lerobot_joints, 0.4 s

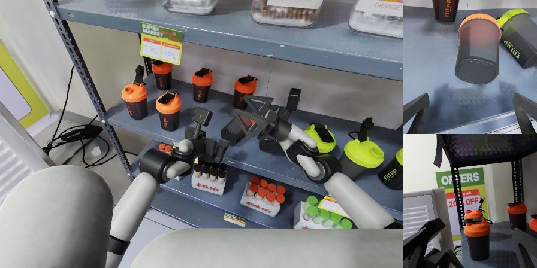R joints 13 43 -10 -127 47 -8 -40, 491 -54 203, 46 83 32, 89 -45 -13, 89. L joints 16 29 -19 -139 19 44 -8, 489 13 69, 69 -60 -41, -60 -79 15, 89. Torso joints 688. Base. Camera 63 62 532, 70 -1 -72, 0 -100 1
{"right_j1.pos": 13.1, "right_j2.pos": 42.6, "right_j3.pos": -9.8, "right_j4.pos": -126.8, "right_j5.pos": 47.0, "right_j6.pos": -8.1, "right_j7.pos": -39.6, "right_grip.pos": 98, "left_j1.pos": 16.0, "left_j2.pos": 29.2, "left_j3.pos": -18.6, "left_j4.pos": -139.4, "left_j5.pos": 19.2, "left_j6.pos": 43.8, "left_j7.pos": -7.7, "left_grip.pos": 99, "t1.pos": 688.3, "forward.pos": 0.0, "left.pos": 0.0, "turn_left.pos": 0.0}

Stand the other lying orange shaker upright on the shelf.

{"right_j1.pos": 16.7, "right_j2.pos": 45.1, "right_j3.pos": -5.9, "right_j4.pos": -129.6, "right_j5.pos": 52.1, "right_j6.pos": -9.8, "right_j7.pos": -41.4, "right_grip.pos": 100, "left_j1.pos": 12.6, "left_j2.pos": 27.5, "left_j3.pos": -19.4, "left_j4.pos": -137.5, "left_j5.pos": 21.0, "left_j6.pos": 47.0, "left_j7.pos": -7.7, "left_grip.pos": 100, "t1.pos": 688.3, "forward.pos": 0.0, "left.pos": 0.1, "turn_left.pos": 0.0}
